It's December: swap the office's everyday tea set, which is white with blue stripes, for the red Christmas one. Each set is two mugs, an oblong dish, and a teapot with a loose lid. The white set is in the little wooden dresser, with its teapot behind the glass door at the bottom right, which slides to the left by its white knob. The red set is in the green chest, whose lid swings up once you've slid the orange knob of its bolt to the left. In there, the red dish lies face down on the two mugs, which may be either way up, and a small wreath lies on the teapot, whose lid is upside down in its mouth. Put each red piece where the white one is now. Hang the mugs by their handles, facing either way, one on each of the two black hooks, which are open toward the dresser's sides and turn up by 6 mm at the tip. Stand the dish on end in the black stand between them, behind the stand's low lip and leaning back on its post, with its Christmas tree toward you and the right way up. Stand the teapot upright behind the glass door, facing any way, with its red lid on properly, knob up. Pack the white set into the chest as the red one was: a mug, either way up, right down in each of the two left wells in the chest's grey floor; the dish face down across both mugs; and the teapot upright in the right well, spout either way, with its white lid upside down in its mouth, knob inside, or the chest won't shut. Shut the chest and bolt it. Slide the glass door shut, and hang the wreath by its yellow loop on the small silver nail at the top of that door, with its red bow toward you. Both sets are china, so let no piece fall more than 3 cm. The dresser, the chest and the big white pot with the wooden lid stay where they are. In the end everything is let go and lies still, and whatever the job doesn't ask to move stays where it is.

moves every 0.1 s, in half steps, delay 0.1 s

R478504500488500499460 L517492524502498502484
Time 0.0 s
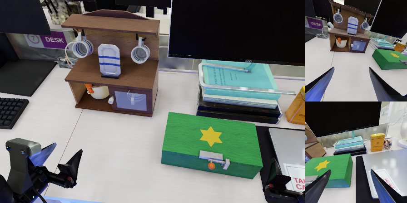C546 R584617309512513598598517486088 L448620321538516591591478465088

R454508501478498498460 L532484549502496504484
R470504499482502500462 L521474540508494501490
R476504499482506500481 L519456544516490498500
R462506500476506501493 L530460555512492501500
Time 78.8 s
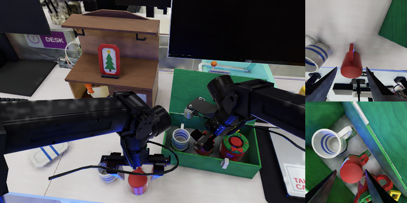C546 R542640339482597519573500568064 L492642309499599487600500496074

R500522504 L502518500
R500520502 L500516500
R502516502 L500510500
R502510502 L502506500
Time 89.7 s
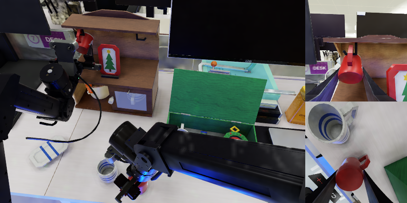C546 R491644310480597516562500578054 L444597407516473595599500483054

L500516500
L500512500
L500508500
L500510500
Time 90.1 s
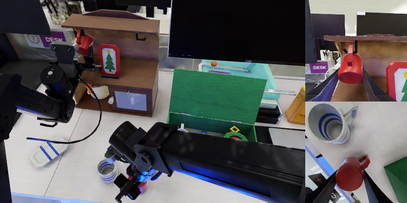C546 R491644310480597516562500578054 L444598407516473595599500483054

L500510500
L500510500
L500506502
hold
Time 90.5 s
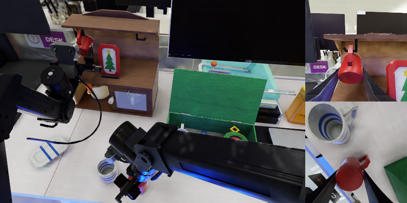C546 R491644310480597516562500578054 L444599407516473595599500483054

hold
hold
hold
R500500500500500500517 L500500500498500498517
R500500500500500500517 L500500500498500498517
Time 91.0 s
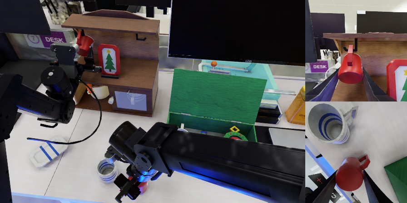C546 R491644310480597516562500578056 L444599407516474595599500483056

R500500500500500500511 L500500500498500498512
hold
hold
hold
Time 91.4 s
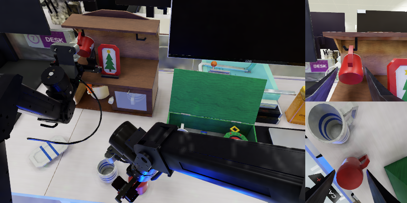C546 R491644310480597516562500578069 L444599407516474595599500484069

hold
hold
hold
R506474495 L495502472
R511450491 L490504445
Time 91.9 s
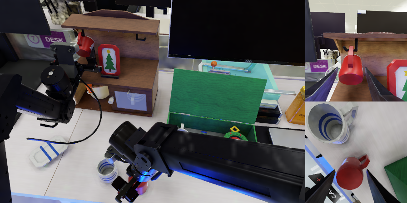C546 R491644310480597516562500578069 L444600406516475596599499483069

R486440500500500500505 L479492434504496500500
R457444509500500500505 L469482437504494502500
R464472504 L474484461504494502500
R468498504 L460478488504490500500
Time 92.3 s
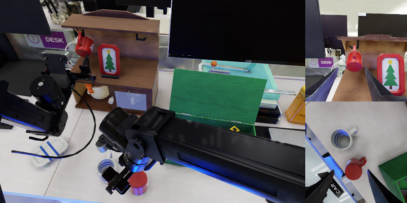C546 R486633312478596517562500578074 L440598395514475596599499486069

R461504510 L448476504500484500500
R453502513 L438474507500482500500
R463500508 L451480508500486502500
R472502505 L462486506498488502500
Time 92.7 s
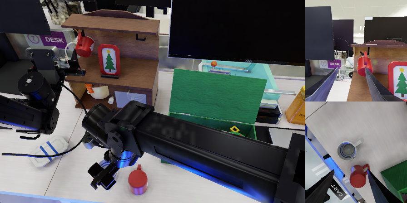C546 R478634314479596517562500578074 L431593395505474596600499494069

R480502504 L470488505498490502500
R484502502 L474488505500492502500
R486500502 L476492505500494502500
R490500501 L480492504500494502500
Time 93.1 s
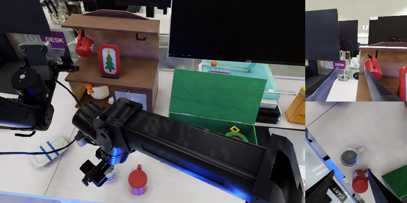C546 R473634316479596516562500578074 L426591395500474597600499500069

R490500499 L482492504
R490500499 L484492504500494500500
R490502499 L484492504
R492502499 L486494502
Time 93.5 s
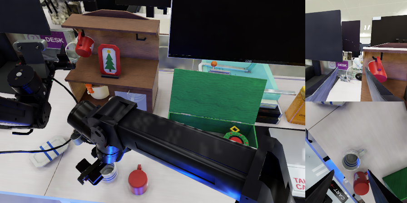C546 R471634317479596516562500578074 L423590396497474597600499503069

L490496501
hold
hold
hold
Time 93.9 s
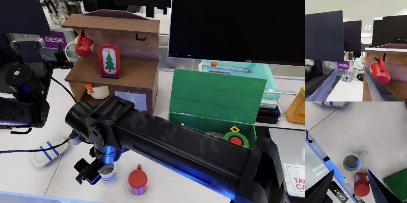C546 R470634317480597516562500578074 L421589396496474597600499504069

hold
hold
hold
hold
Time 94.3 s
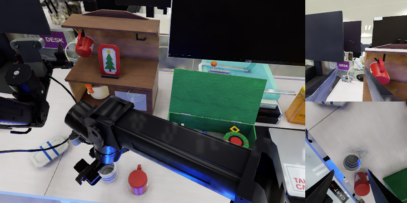C546 R470634317480597516562500578074 L422589396496474597600499504069

R496518504
R495532507
R493538507
R496524504
R495516507
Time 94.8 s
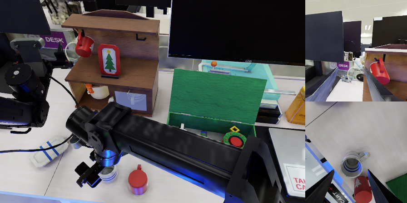C546 R469639317481597516562500578074 L422589396496474597600499504069

R495516507
R497520506
R499520506
R499518506
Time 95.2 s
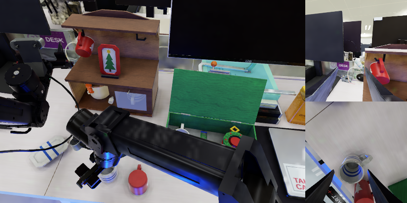C546 R469642318480597516562500578074 L422589396496474597600499504069

R496518504
R496516504
R498510504
R500506502
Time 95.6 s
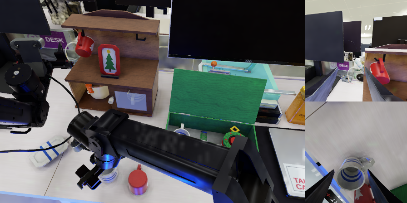C546 R468645318480597516562500578074 L422589396496474597600499504069

hold
hold
hold
R502502502500500502470
R502500502500500502470
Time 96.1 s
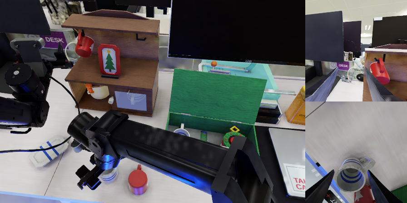C546 R468645318480597516562500578068 L422589396496474597600499504069

R500496502500500502482
R498494500500500502491
R498494500500500502491
R498494500500500502491
R498494500
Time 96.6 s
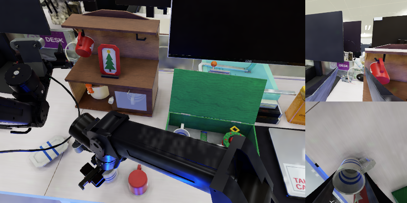C546 R468646318480597516563500578054 L422589396496474597600499504069

hold
hold
hold
R504470502 L515510486490498501505
R510440503 L527520471478498500505
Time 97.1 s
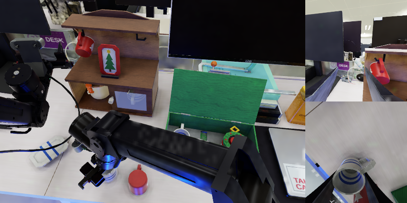C546 R468645318480597516563500578054 L422589396496475597600499504070

R510450503 L521514475482500500500
R529462509 L521518475480500500500
R550468515 L525528469474498499500
R558460518498502496490 L532526462472498499500
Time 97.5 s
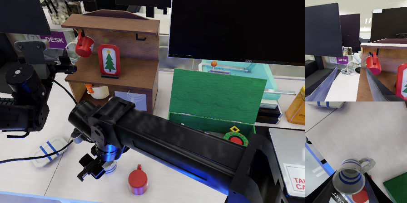C546 R471636320479596516563501578054 L426592391496487599600500504074

R561456523 L534528462472500499500
R563464519 L532534460470500499500
R562466515 L530534460470498499500
R562466517498500496490 L530534460470498499500
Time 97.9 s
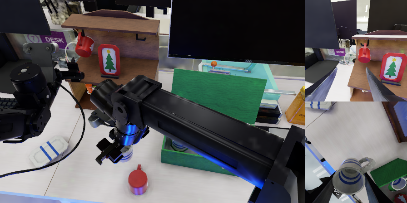C546 R483626325479596517565500576054 L434596383498504600600501502074

R562466517 L530534458468498500500
R560468517 L530534458468498500500
R564472517498500498490 L532534458470498499500
R568478517498502498490 L532530458470498499500
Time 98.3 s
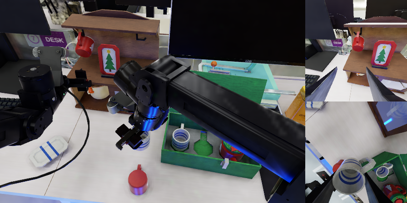C546 R494619330480596517566500575054 L440601375498523597600502501074

R568482517 L530528460472498499500
R570494514498500496490 L528526459470498499500
R572502512498500496490 L529528456470498499500
R572506514498502498490 L529528456470498499500
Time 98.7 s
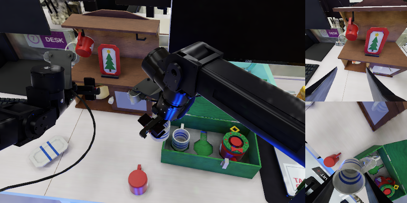C546 R508615333481597518568500574054 L447605367499540591600503500074

R570512514 L529530456470498499500
R568520515500502500490 L529528456470496499500
R566524513500502500490 L527526457472496499500
R564524513500502500490 L527528457472496501500
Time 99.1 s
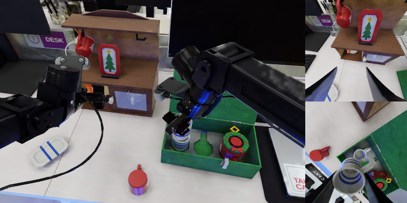C546 R522617336482597518570500571054 L454609359500556583600502499074

R566526513500502500490 L527530455470496501500
R564526513500502500490 L527530455470496501500
R562526511500502500490 L531532450466498502500
R560526511500502500490 L536536444462498502500
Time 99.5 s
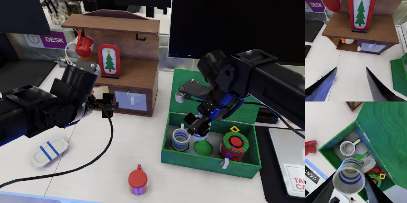C546 R536622339483597519573499569054 L460613351500570571600502498074

R539520508 L525528457472498501500
R515510504 L527528453470498501500
R498504498 L534530448466498502500
R496504496 L527528455472498501500
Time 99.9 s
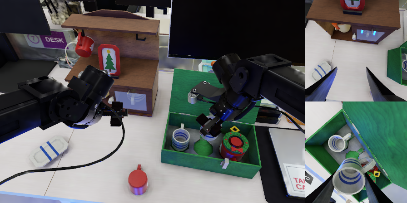C546 R543624340484597520574499568054 L467618343500583556600502497074

R496504498 L527530453470498501500
R496504498 L532528448466498502500
R496504498 L527524455472498501500
R498504498 L525526451470498501500
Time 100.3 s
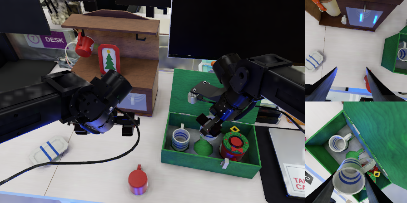C546 R543624340484597520573499568054 L474622335501592540600501496074

R498504498 L532528448466498504500
R500504498 L525524455472498503500
R500504498 L527524451470500503500
L530526446468498502500
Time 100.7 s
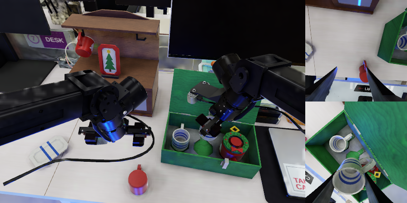C546 R542624340483597519573499568054 L480626327501597523600500496074

L525524453472500503500
L521520455474500503500
L520518462476498503500
L520518460476498505500
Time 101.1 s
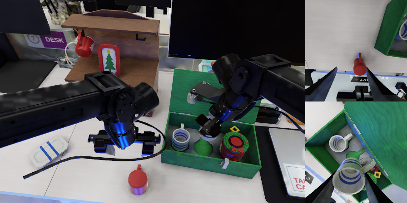C546 R542624340483597519573499568054 L486630320501600507600499495074

L514516464478500504500
L509512471482500504500
L505510475484498504500
L504508477488498503500
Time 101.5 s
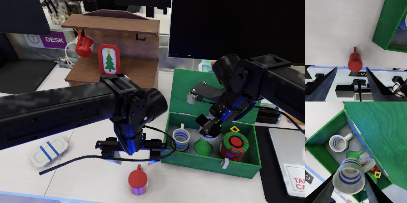C546 R542624340483597519573499568054 L491632315501600495600499495074

L502508480489498505500
L502508482489500505500
L502508480489500505500
L502506480490500503500
